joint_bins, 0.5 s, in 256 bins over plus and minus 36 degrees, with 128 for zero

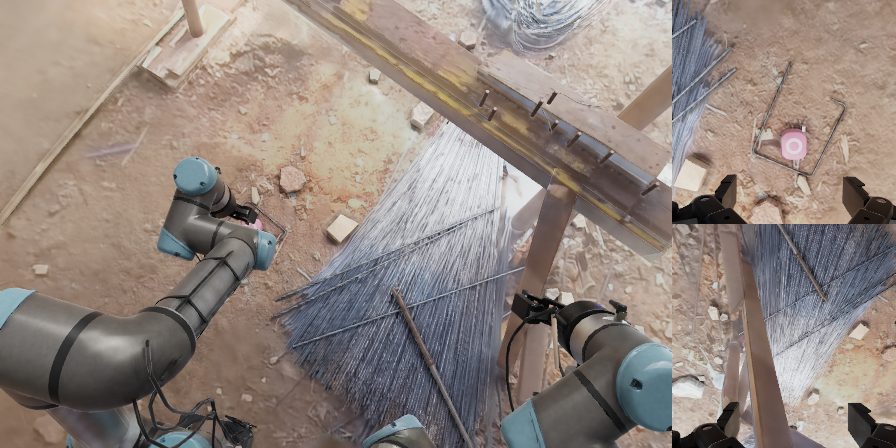R joints 46 -126 110 -94 -69 -41, 378 -303 716, 48 3 -88, -1 100 2, 87. L joints 86 -71 118 -145 -90 2, 545 346 323, 13 -1 -99, 9 100 0, 87. Camera 145 -7 1506, 34 7 -94, 21 -98 0

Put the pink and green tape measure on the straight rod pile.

128 128 128 128 128 128 253 132 198 89 114 129 135 254
